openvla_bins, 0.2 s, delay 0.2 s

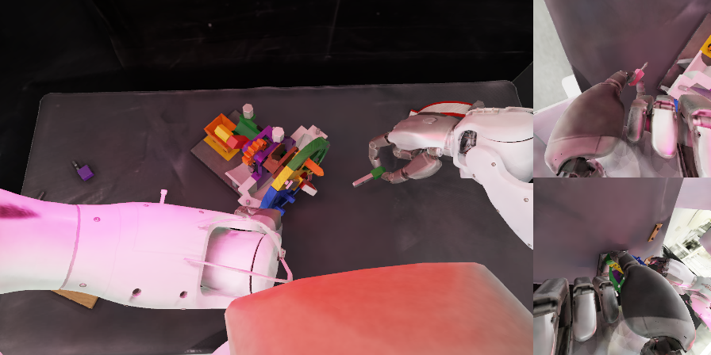R 220 -13 724, -31 54 78, 36 83 -43, 14, tips -43 -83 196, -42 -104 195, -25 -78 97, -5 -81 91, 14 -87 81. L -62 117 688, -58 2 82, 76 -35 55, 9, tips -41 85 192, -42 103 192, -27 76 99, -5 79 94, 13 84 84. Camera 803, 0 -37 -93

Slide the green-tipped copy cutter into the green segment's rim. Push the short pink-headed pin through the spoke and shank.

114 99 116 144 127 101 0 128 128 128 128 128 128 128 128 128 128 128 128 128 128 128 151 121 122 128 136 129 0 128 128 128 128 128 128 128 128 128 128 128 128 128 128 128
